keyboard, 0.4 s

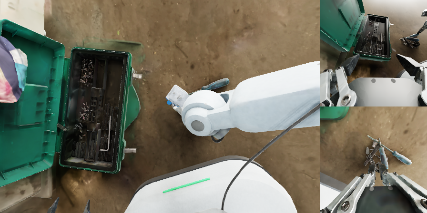R 12 720 -20, -6 100 0, 58 3 81, 11. L -353 555 -295, 0 64 77, 100 0 1, 101. Camera 849, -15 99 -2, 99 15 0

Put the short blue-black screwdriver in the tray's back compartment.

R> d38 f37 w9 q10 l2 x1
